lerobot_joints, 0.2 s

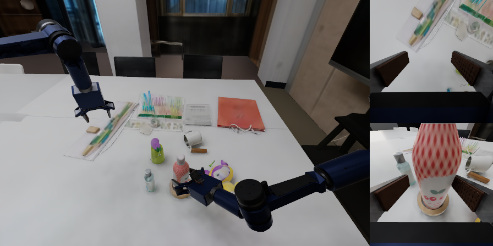R joints -26 67 -107 -10 56 97, 444 2 108, 70 56 -44, 62 -78 -1, 74. L joints -12 43 -73 92 -80 114, 619 337 265, 35 15 -92, 38 -92 0, 75. Torso joints 35. Base. Camera 19 1 688, 80 -2 -60, -3 -100 0
{"right_j1.pos": -26.2, "right_j2.pos": 67.4, "right_j3.pos": -106.8, "right_j4.pos": -10.1, "right_j5.pos": 56.1, "right_j6.pos": 97.3, "right_grip.pos": 98, "left_j1.pos": -11.6, "left_j2.pos": 42.8, "left_j3.pos": -72.5, "left_j4.pos": 92.4, "left_j5.pos": -79.6, "left_j6.pos": 114.4, "left_grip.pos": 100, "t1.pos": 35.3, "forward.pos": 0.0, "left.pos": 0.0, "turn_left.pos": 0.0}

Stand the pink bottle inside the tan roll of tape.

{"right_j1.pos": -26.3, "right_j2.pos": 66.4, "right_j3.pos": -108.8, "right_j4.pos": -10.1, "right_j5.pos": 57.1, "right_j6.pos": 97.1, "right_grip.pos": 100, "left_j1.pos": -11.6, "left_j2.pos": 42.8, "left_j3.pos": -72.5, "left_j4.pos": 92.4, "left_j5.pos": -79.6, "left_j6.pos": 114.4, "left_grip.pos": 100, "t1.pos": 35.3, "forward.pos": 0.0, "left.pos": 0.0, "turn_left.pos": 0.0}
